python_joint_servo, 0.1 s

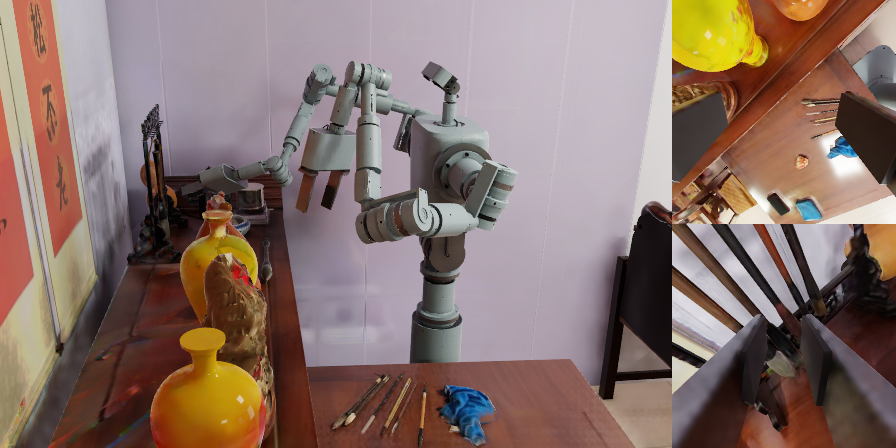R joints 16 93 -40 -77 -137 -72 -29, 778 -212 435, 89 -28 -35, -43 -76 -49, 27. L joints -20 47 128 106 65 141 -34, 417 404 584, 28 1 -96, -66 -73 -20, 88. Camera 521 1836 1059, -10 -93 -34, -99 11 0
right.servo_j([0.286, 1.618, -0.698, -1.343, -2.387, -1.261, -0.501])
right.gripper.move(0.027)
left.servo_j([-0.351, 0.822, 2.236, 1.856, 1.129, 2.456, -0.588])
left.gripper.move(0.088)

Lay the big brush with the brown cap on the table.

right.servo_j([0.337, 1.666, -0.883, -1.342, -2.586, -1.170, -0.538])
right.gripper.move(0.026)
